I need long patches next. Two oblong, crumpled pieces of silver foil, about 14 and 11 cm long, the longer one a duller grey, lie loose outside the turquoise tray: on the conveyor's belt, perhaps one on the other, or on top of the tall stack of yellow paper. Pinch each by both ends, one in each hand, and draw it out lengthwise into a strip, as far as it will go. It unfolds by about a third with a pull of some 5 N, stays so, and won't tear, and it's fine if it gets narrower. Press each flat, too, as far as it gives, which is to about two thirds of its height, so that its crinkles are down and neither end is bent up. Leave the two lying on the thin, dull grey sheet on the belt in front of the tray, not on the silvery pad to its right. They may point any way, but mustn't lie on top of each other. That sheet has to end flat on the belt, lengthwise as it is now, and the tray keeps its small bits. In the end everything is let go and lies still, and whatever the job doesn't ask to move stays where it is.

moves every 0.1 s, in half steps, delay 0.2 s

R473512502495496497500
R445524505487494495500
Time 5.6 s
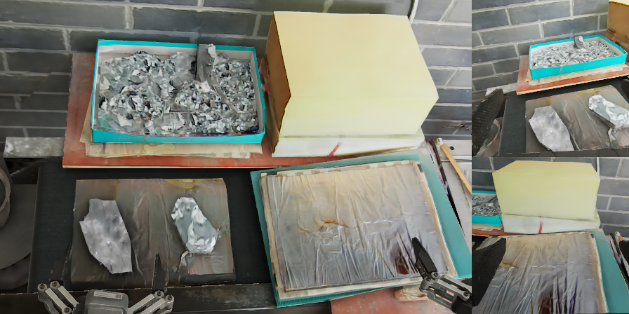C557 R599663335475522594597503525101e633641177 L488668326499529596600502500100e470634162

R430524508487492495500e525520543
R430518508489490495500e531520551
R427524505485488494500
R431524506485492494500
R432522508487492495493
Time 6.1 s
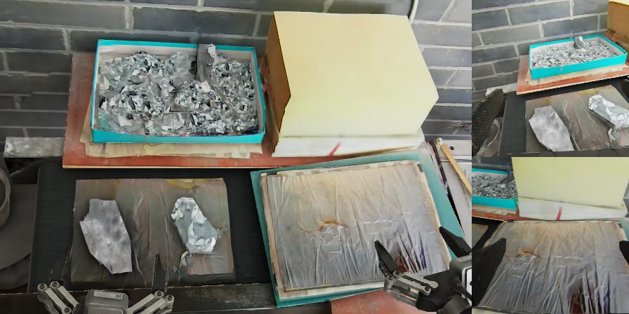C557 R584670337471536589595501531101e636645186 L488668326499529596600502500100e470634162

R430526508487490495493e506528561
R434526509487492495495e511526566
R430526508487490495500
R426528507487490495500
R432526508487492495500
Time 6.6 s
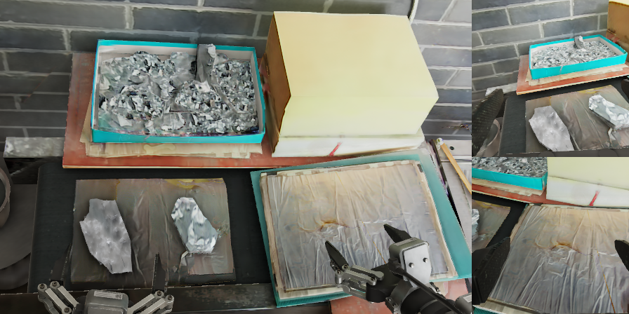C557 R567677338467549581593501538095e637651203 L488668326499529596600502500100e470634162

R433526506485492494494e611484673
R434528509486488488494e589476680
R430524510490488491495
R432524510490488491495
R433530506485490492500e496478627
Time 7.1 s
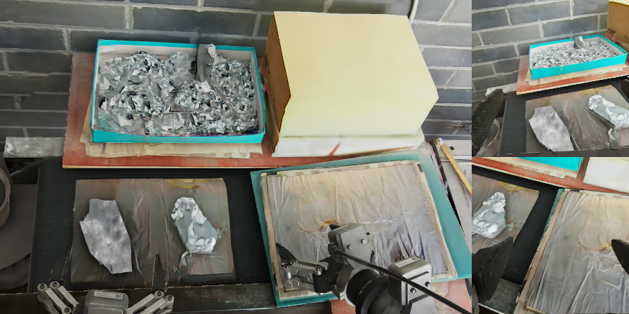C557 R550684340464560571590502543089e646651233 L488668326499529596600502500100e470634162

R438526512488490491500
R438526512490490491500
R436528509487492493500
R442526509487492493500e466474591
R465514510493494494500e482474568
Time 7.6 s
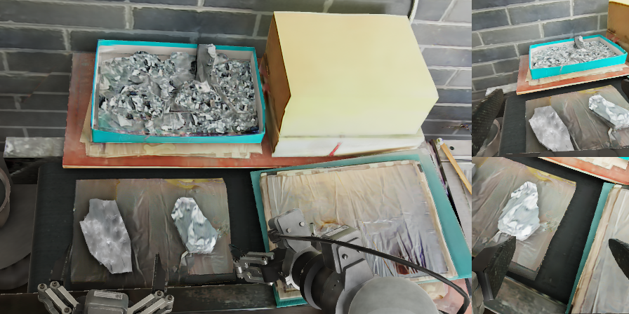C557 R533691341463572559587503550086e642647258 L488668326499529596600502500100e470634162

R474512512497496495500
R472516506495496497500
R471516501493496496500e479482544
R479512503495498497500e488472549
R484506508497498497500
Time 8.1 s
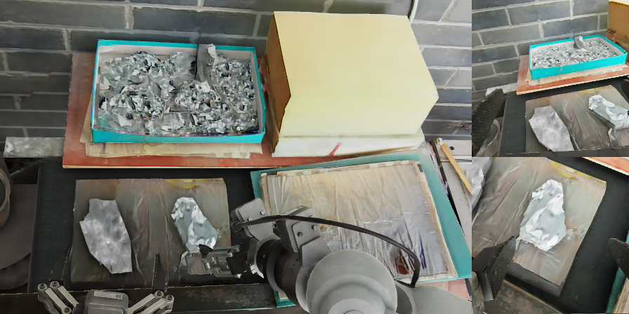C557 R524696342463577552584504554086e635644271 L488668326499529596600502500100e470634162

R485508505
R487508503497498497500e494476534
R487508501e496468542
R490502508500498498500
R493506504499498498500
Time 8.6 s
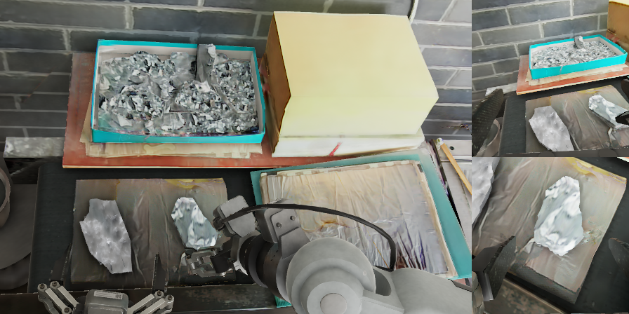C557 R520697343463579549584505555086e633639280 L488668326499529596600502500100e470634162

R494506501e497482522
Re502482519
R503500503
R504502501
hold
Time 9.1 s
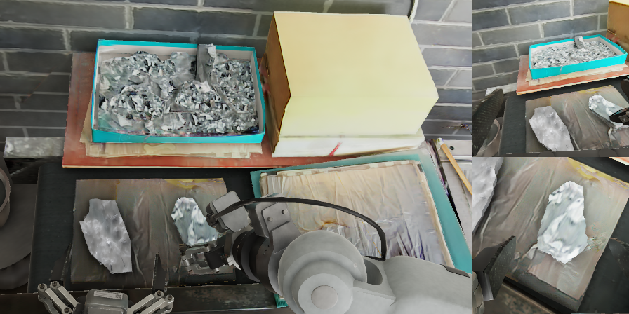C557 R519697343463579549583504556086e632635285 L488668326499529596600502500100e470634162

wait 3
R500514502
R500530502
R500524500e501478523
R500524498e501470529
R501518506
R503524505
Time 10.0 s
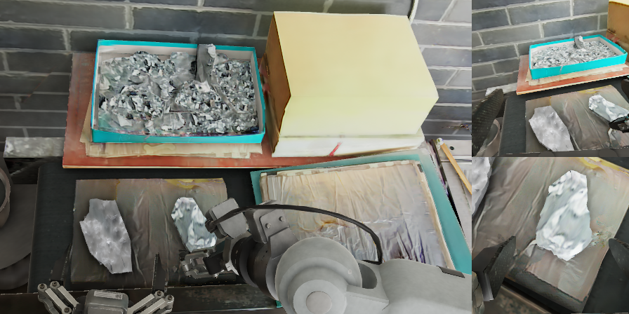C557 R518702343463579549583505555086e632633287 L488668326499529596600502500100e470634162

R500514500e498482518
R499512498500500500494e499476522
R501510502500500500494
R503516503
R502516500
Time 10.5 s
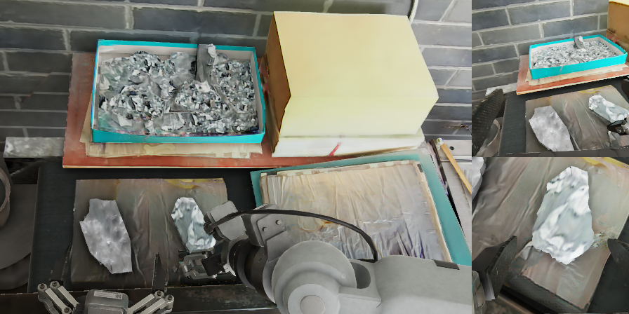C557 R519706344463579549583505555081e631629291 L488668326499529596600502500100e470634162

R500516500e495488511
R497512497500498500460e495488513
R500502500500498498460
R500498502500500498460
R498500500500500500460
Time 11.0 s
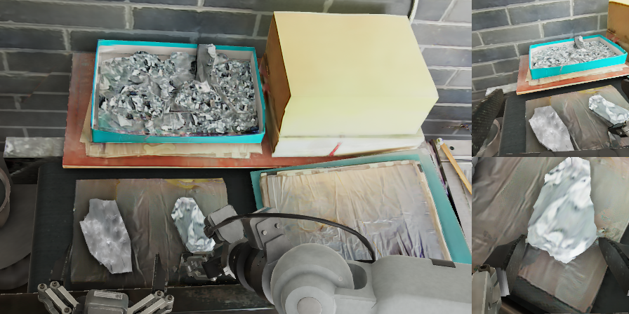C557 R519709344464580548583505555051e631628292 L488668326499529596600502500100e470634162

R497500497500500500460
R500500500500500500472
R500500500500500500480
R499500498500500500480
R500500500500500500480
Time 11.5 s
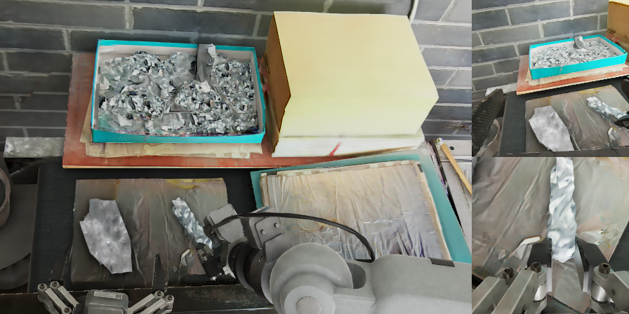C557 R519709344464580548583504555021e631627292 L488668326499529596600502500100e468634163

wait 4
R500472502500498500490 L501510513495514505500
R499444506500494500490 L502522527487528509500
R494446517501480502490 L492522535487532513492
R493468521501470502490 L491520537488534514492
R504490526502466499490e517428539 L493522537488534514491
R504494528502466499490e510422544 L491524537486532515495
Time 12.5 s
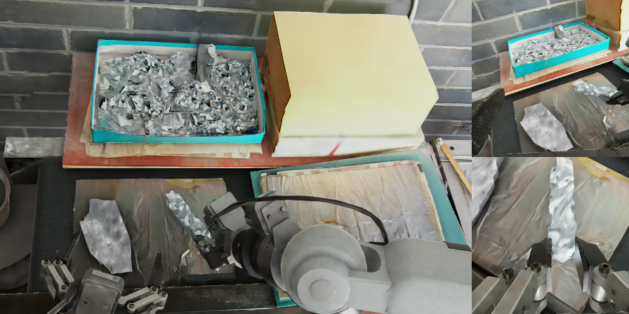C557 R517701345456579542575506566021e634621296 L490673331519539590597508477094e456632172

R506494534503466497490 L493524537487532513493
R506498534503466497490 L493524537487532513495
R505502532502466499490 L491528537487532513493
R505502532502468499490e480438530 L493524537487532513495
R504500534502468499490e472438532 L491526537487532513494
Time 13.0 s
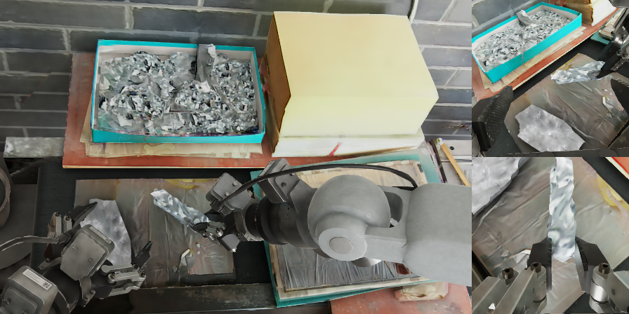C557 R516700350445579526549506587021e634606303 L491679338540552575584513447085e439628192

R506498536503466497490 L493524537487532513500
R505500538503468497490 L491526539487532513493
R503500538502468499490 L493524539487532513495
R504500536502466499490 L490524541487532513493
R505502538502466499490 L494522542487532511495
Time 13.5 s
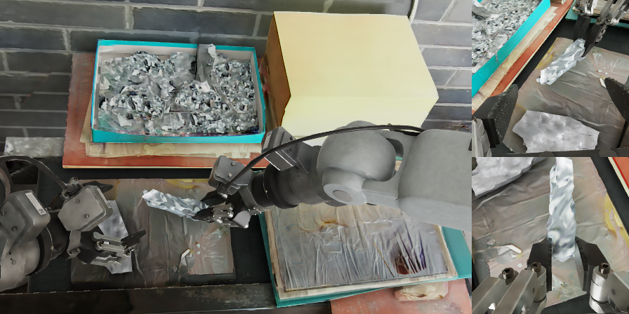C557 R514700355439579507518506598021e626596309 L490687344553566553561513422075e433625216

R503502538502468499490 L494522542487532511494
R503502538502468499490 L494522542487532511500
R505500530502484499490 L495512530492516506500
R507502524e495512497 L494512525492514506495
R507502506e507512496 L496518518490520508495
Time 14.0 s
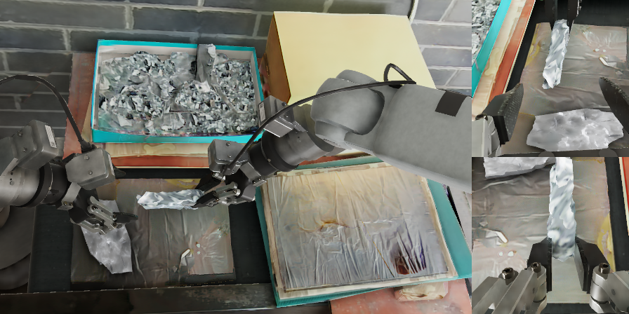C557 R513700362439579490490505599021e615594312 L490691352558576531538509408068e436625241

L500512527492518506500
L496506518495510505500
L495508513495508503500e503474538
L497510512495510505500e504470542
L495512513494512507500
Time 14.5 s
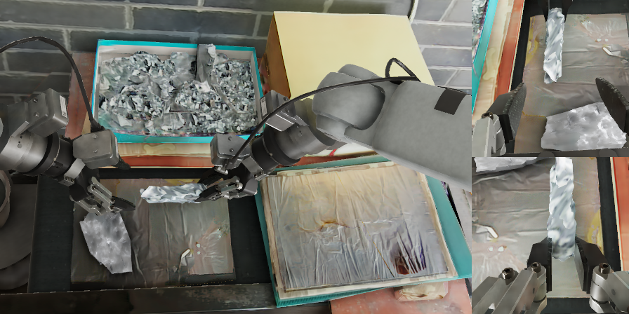C557 R514700362440579491491505599021e614596312 L489695355558580517524504403064e441622255

L499510512495512505500
L497510514495510505500
L495506511495508503500e512474538
Re505512497 L498502508e501478521
Re505512497 L493504504
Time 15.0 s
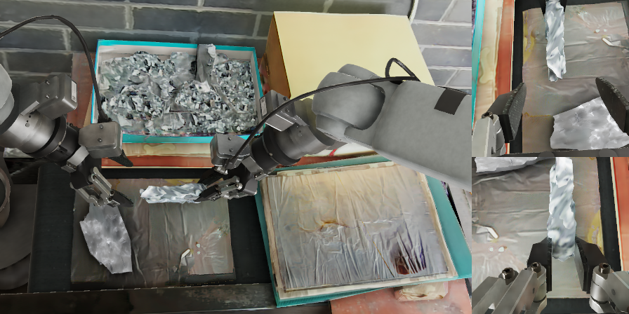C557 R514700362440579491491505599021e614596311 L489697357556582508514500401064e444618264

hold
hold
hold
hold
hold
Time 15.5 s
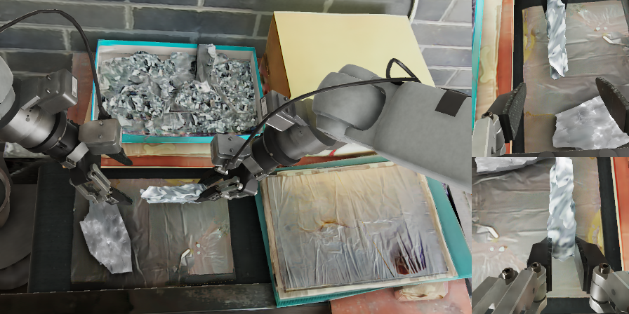C557 R514700362440579491491505599021e615597311 L488697358555583508513500401064e444616266

hold
hold
hold
L520516501500500500490
L540534503500498500490
L548544497500500500487
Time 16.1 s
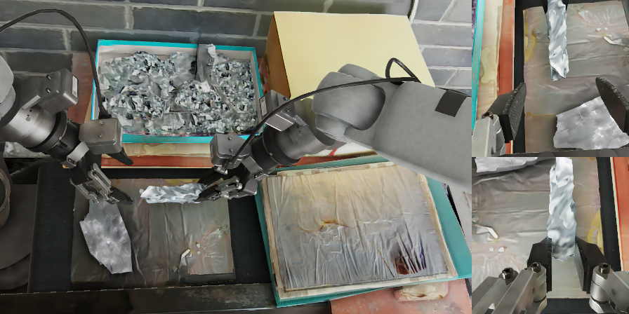C557 R514700362440579491491505599021e615597311 L489697359556583509514501401061e445616267

L540538495500500502492
L532528497e505500505
L519514498500500500460e501494506
L503506497500502502460
L498500500500500500463
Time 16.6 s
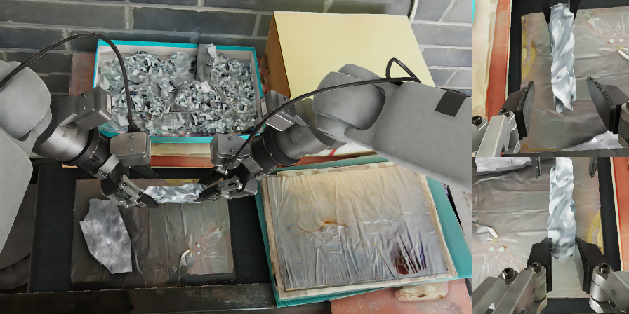C557 R514700362440579491491505599021e615597311 L499706359555583509515501401038e447619267

L498498500500500500480
L498498500500500500480
L498500501500500500480
R506502499 L490500500
R513502499 L484500500
R518502500 L478500499
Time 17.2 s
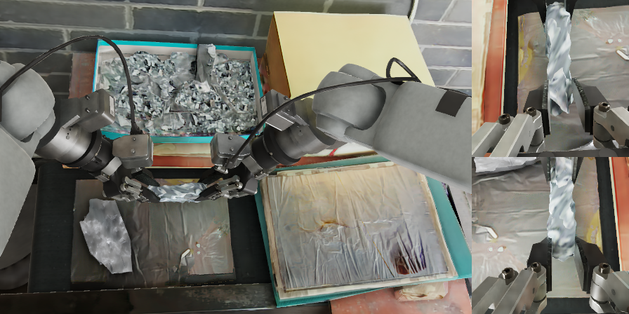C557 R514700362440579491491505600021e616597311 L499706359555583508514501401021e447618268

R522502503 L473500502
R522502503e518508494 L471500501
R522502503e520510494 L471500501e487482501
R515504499 L475502500e487482501
R516506502 L473506500
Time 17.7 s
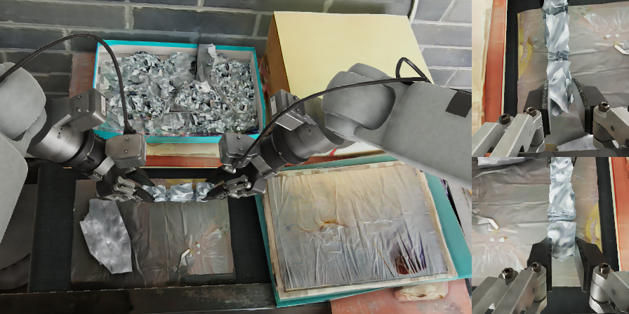C557 R518699363439579491491504599021e618598311 L496705358557582508514500401021e447617268

R520506501 L473504502
R518504502 L475502502
R516506502 L475504502
R518508504 L475506502
R518508504 L475506502
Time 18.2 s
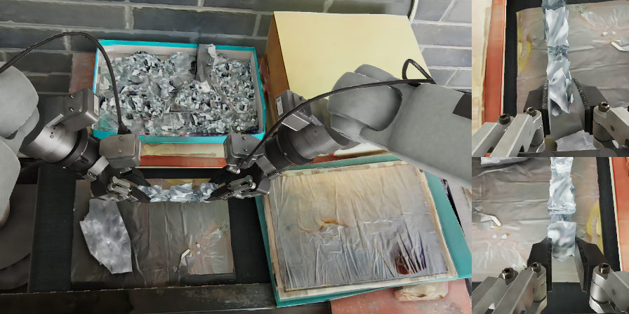C557 R519699362439578491491504599021e619599310 L495705358557582508513501401021e446616268

R518508504 L475506502
R518508504 L475506502
R518508504 L475506502
R518510504 L475506502
R518510504 L475506502
R514524503 L481520502
R510540502 L487536501
R506550499 L494548501
R504550499 L500548500
R504534501 L498534501
R504520501 L496520501
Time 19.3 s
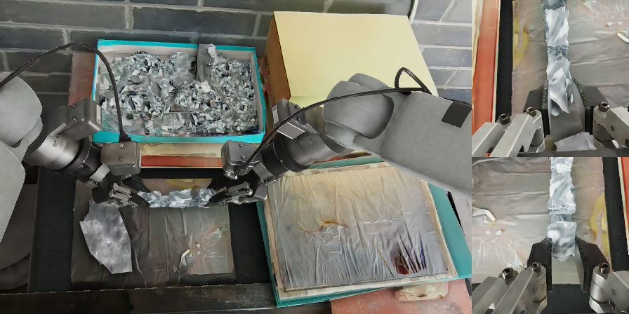C557 R519706362439579491491504599021e617601310 L495712358556583508514501401021e448617269

R501508502500500500524 L495508503500498500525
R501506502500500500524 L495506503500498500525
R501504502500500500519 L496504501500498500520
R499500504502500500506 L500502498500500500506
hold
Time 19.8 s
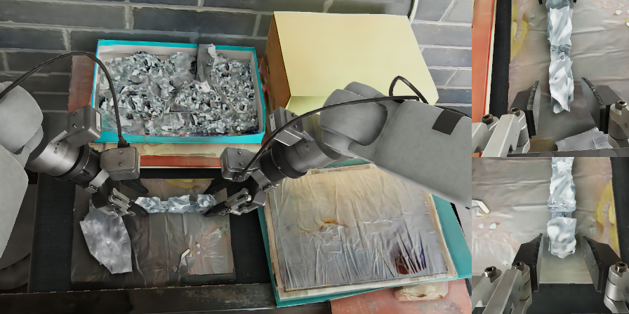C557 R519709362440579490491505599043e615604309 L494714358555583509515501401043e449618269

L503502497
hold
R501482502 L500484498
R501466502 L500464500
R498458501500500500485e522488501 L506456501500500500485e476474496
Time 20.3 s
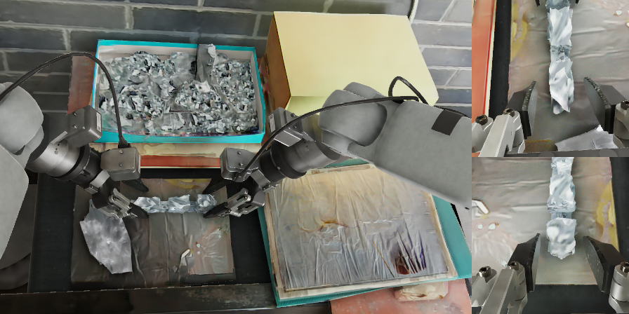C557 R519708362440579491491505599043e616603309 L494714358555583509515500401043e448618269

R494458499500500500485e521492499 L512458503502500500485e478474499
R491476496500500502468 L511482498501502502468
R495496497500500502475 L511498498500502500475
R497518497500500500485 L506518499500502500486
R498532500 L504532501
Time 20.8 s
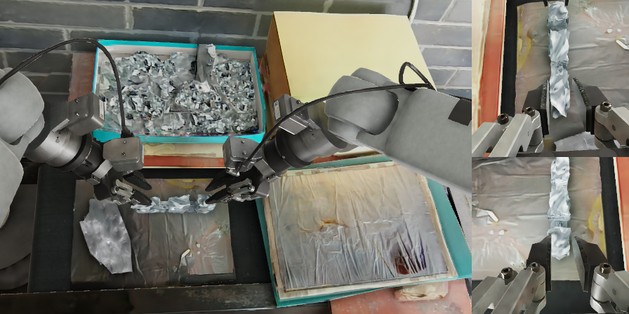C557 R519701362440579491491505599008e619602309 L496707358555583509515501401009e445615268

R498534500 L500536498
R502532500 L499534498
R506528499 L496526499
R508526500 L497522497
R508520500 L497516497
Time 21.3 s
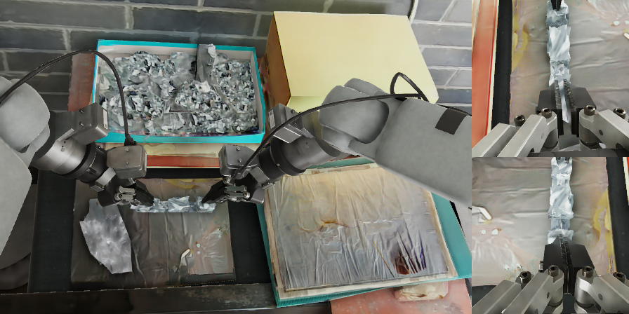C557 R518707362439579491491504599004e616604309 L497713358555583509514501401005e448617270

R508516500 L495514497
R506498501 L496496501
R502482507 L497480505
R487474501e506498501 L485464501498500501515e478474499
R469468493e502500500 L476452496500500500515e467468490
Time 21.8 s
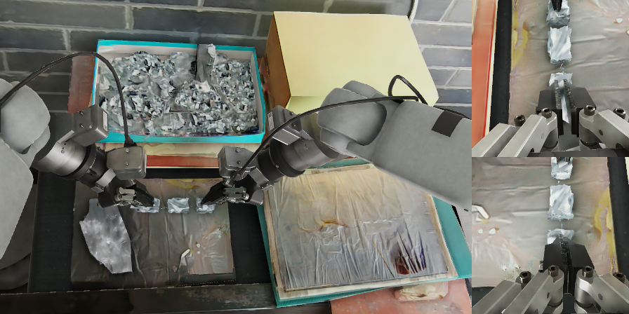C557 R518707363440579491491505599004e615605308 L496713359555583509515500401005e447616270

R448480485 L468464494502500500530
R449498490 L473478493500502500523
R458506496 L481484495500502500515
R479506501 L487488503
R495514503 L494494501
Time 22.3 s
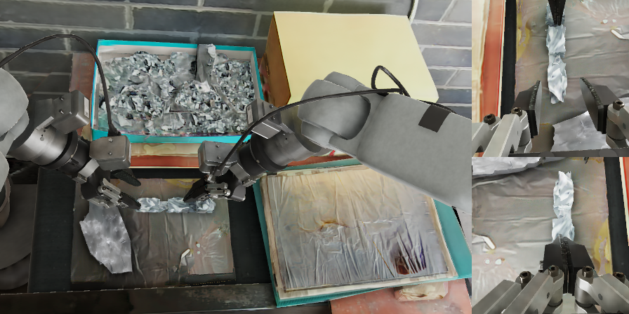C557 R508704361440579490490504599004e612605309 L490705358555583508515500401039e443612268

R499520504 L502496500
R500522500 L502496500
R500512500 Le497486505
R502510500 Le497484505
R500514500 L496500501
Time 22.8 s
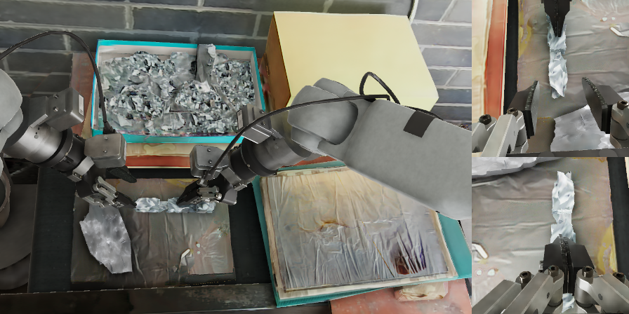C557 R508707361440579491491504599004e608608308 L490704358556582509515500401040e442611268

R500518498
R502520499e494520492
R505520497e496520491
R505518497
R505518495
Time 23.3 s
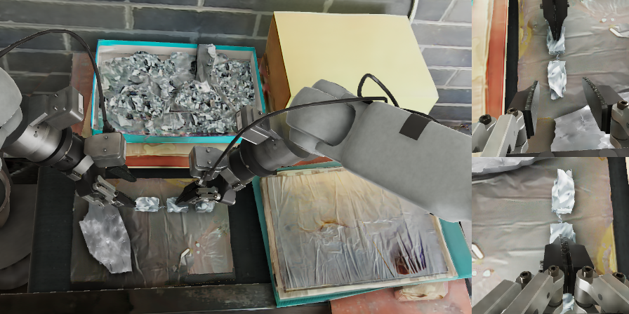C557 R507708362439579491490504599003e607609307 L490704358555583509514501401040e442610269

R507518496
R507518496
R507518496
R507518496
R507518496
R510518494
R506502499 L480488489
R501486504 L460476480
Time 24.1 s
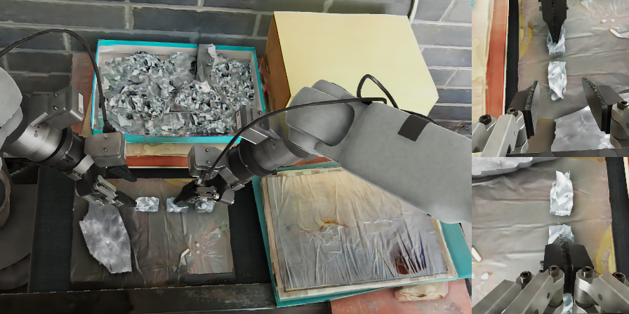C557 R506708362439578491490504599003e608609307 L490704358555583509515501401040e441609268

R500468500499516498500 L446470475500500500507
R497452495500532500500 L452468476500502500507
R484450473500536502513 L457468475500502500508
R467452457499534504513 L454466477500502500505
R458470445499532504525 L452468476500502500506
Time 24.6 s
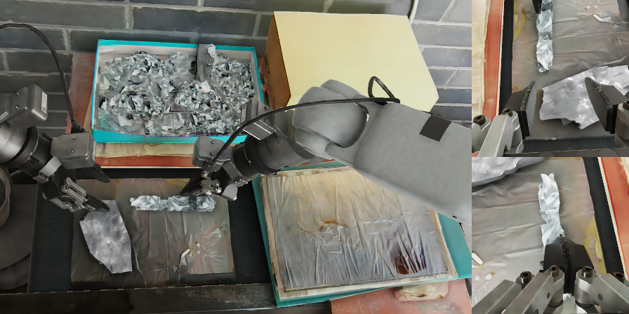C557 R508701364441580505512503599006e616610306 L478698352555583509515501401047e435605263

R460484445500534502518 L454468479
R458494443497534503527 L454468477500500500506e474468479
R458498443497534503519e494532482 L452468476e476466480
R463502448500536502527e482526488 L449472473500502502506
R461502448500534500518 L451472472
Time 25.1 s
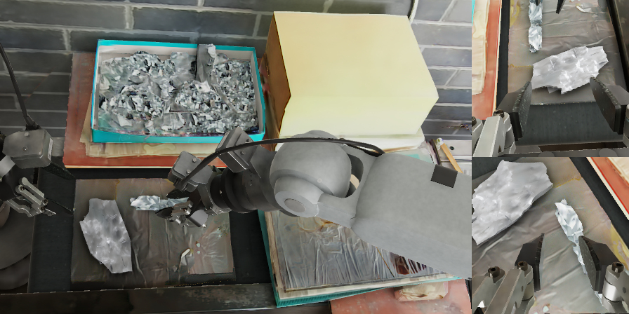C557 R501698353445580524546504589044e621621299 L465690347555583509514501401055e430600257

R462504446498534501527 L473482485
R459502447497536503519 L493492496
R473502465497520503512e472510495 L504498499
R475502467497516503509e473494508 L504498499e499482506
R490498489505524497507 L504498499e498478508
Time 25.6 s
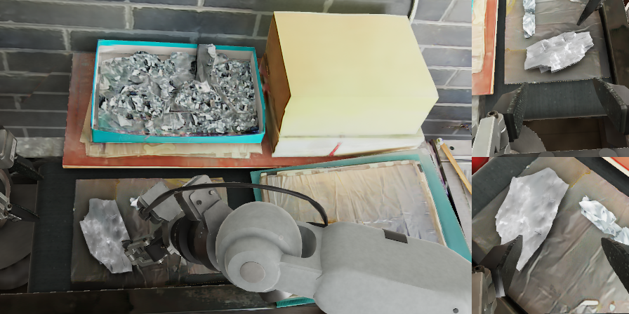C557 R492700340453580538569507572077e613631293 L458687343555583508514501401059e427596254

R475502467500522500505 L497502495
R482504473498510501500e475492508
R491502487498510501500e483478521
R496496499502512499500
R489500487500512498500
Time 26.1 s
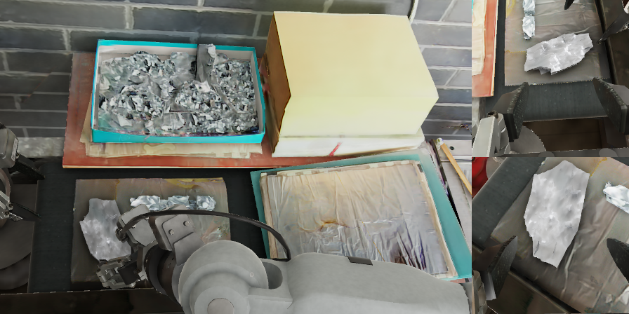C557 R490700338461579547580505560083e606632293 L459687343555583508513500401059e426594255

R488504483498510500500 Le498482508
R489504485500510502500e477496503 Le498480508
R492502490500512500500e479494503 L496502499
R494500492500508498500
R495500497
